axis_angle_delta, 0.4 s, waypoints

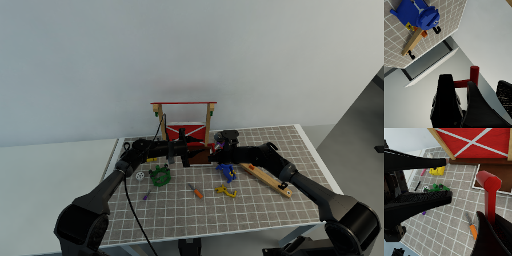R 326 -66 239, 49 49 -72, 34 -87 -36, 5. L 355 -14 273, 33 -88 -35, 81 8 58, 28. Camera -101 43 889, 67 -4 -75, -6 -100 0

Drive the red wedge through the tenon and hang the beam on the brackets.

right position: 0.0 -0.2 0.6; rotation: -0.14 -0.81 0.57 0.7; gripper: 0.0
left position: 0.1 0.0 0.1; rotation: -0.10 -0.99 -0.02 0.2; gripper: 2.9
